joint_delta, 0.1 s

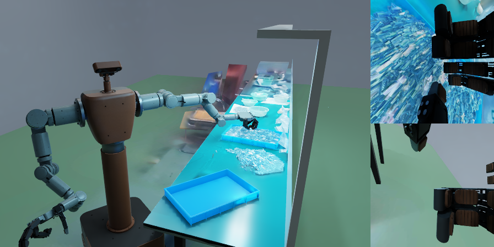R joints 112 -90 29 39 -65 -102 -18, 473 -443 -15, 67 24 -70, -23 97 11, 144, tips -79 -43 124, -125 -204 92, -101 -217 86, -14 -82 62, 5 -92 53. L joints -86 -4 -19 48 32 -50 3, 131 1062 68, 0 9 -100, 4 100 9, 14, tips -69 84 98, -72 115 108, -44 109 99, -12 83 62, 8 92 54. Torso joints 47. Base. Camera 1593 -467 863, -80 50 -34, 53 85 0

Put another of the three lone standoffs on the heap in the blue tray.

R500500500500500500500499t500500500i500500500m500500500 L500500500500500500500499t499500500i500501500m500500500r500500499l500500499 B500500500
